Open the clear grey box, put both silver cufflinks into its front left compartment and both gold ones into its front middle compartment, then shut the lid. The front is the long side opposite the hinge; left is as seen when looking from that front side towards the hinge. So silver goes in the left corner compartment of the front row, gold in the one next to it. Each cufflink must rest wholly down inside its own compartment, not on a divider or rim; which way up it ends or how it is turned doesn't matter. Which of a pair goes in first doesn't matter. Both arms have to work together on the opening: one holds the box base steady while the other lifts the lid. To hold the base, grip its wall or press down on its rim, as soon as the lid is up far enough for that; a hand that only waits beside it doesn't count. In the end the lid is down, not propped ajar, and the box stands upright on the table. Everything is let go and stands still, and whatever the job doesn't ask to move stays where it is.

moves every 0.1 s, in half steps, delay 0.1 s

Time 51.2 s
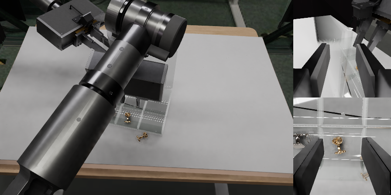C550 R495633358501596527598504479032e469575263 L481613382579525443443492418023e343585440

hold
R504502489
R507504479496500498500
R509506475494502499500
R508504477
R509502475496500500500
R510504474
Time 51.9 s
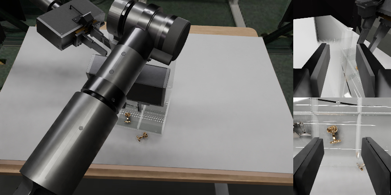C550 R496633353501597524598504479032e470577261 L481613382579525443443492418023e343585440

R511504476496502498500
R509506475494502499500
R509504475
R508502477496500500500
R506504485
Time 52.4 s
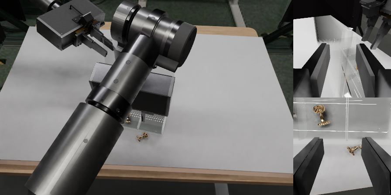C550 R498634347502598520598502478032e472579258 L481613382579525443443492418023e343585440

R504502489498500499505
R507504483496500498505
R506504485
R504506489497500501500
R504510489
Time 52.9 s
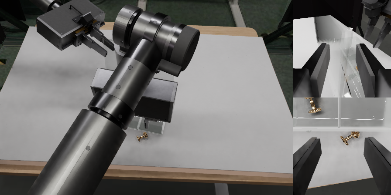C550 R499635343503598517598501478036e473580257 L481613382579525443443492418023e343585440

R504508489496502498500e491508500
R503508490e490506501
R496508498
R499510497
R499510497
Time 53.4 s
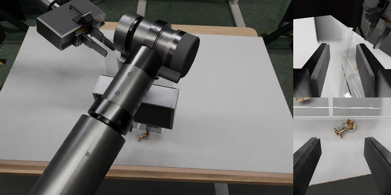C550 R500637340504599514597499477036e472581256 L481613382579525443443492418023e343585440

R501508498497500501500
R501506498
R502506496
R501504498
R501506498
